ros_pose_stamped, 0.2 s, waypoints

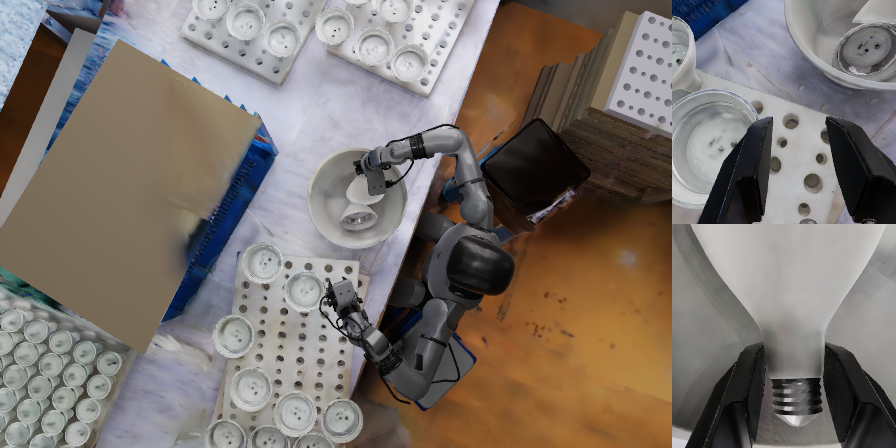R 317 -182 101, 15 9 -98, 82 54 17, 32. L 281 153 223, 50 -55 -67, -79 -61 -9, 33. Camera 297 104 1504, 3 -8 -100, -94 -34 0
right_pose: {position: {x: 0.3169, y: -0.1818, z: 0.1009}, orientation: {x: 0.474, y: 0.876, z: 0.074, w: 0.047}}
right_gripper: {position: 0.0318}
left_pose: {position: {x: 0.2808, y: 0.1535, z: 0.2230}, orientation: {x: 0.813, y: -0.420, z: 0.379, w: 0.141}}
left_gripper: {position: 0.0332}

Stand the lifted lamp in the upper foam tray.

right_pose: {position: {x: 0.3169, y: -0.1818, z: 0.1109}, orientation: {x: 0.469, y: 0.879, z: 0.074, w: 0.045}}
right_gripper: {position: 0.0000}
left_pose: {position: {x: 0.2789, y: 0.1528, z: 0.2270}, orientation: {x: 0.807, y: -0.422, z: 0.380, w: 0.162}}
left_gripper: {position: 0.0343}
